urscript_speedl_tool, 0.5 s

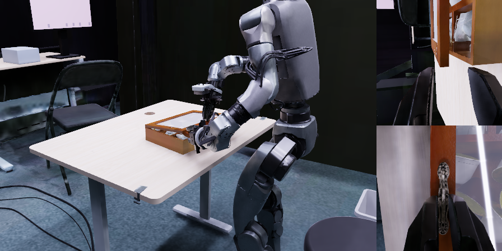R 64 377 1158, -25 87 -43, -72 13 68, 7. L 3 389 1030, -45 23 86, 14 97 -18, 27. Camera 470, 0 33 94, 100 0 0

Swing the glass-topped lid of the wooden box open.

speedl(in_tool([0.002, 0.000, -0.003, 0.01, 0.00, 0.01]), a=5) # right
rq_move(255) # right
speedl(in_tool([0.002, -0.003, 0.013, 0.05, -0.01, 0.00]), a=5) # left
rq_move(171) # left
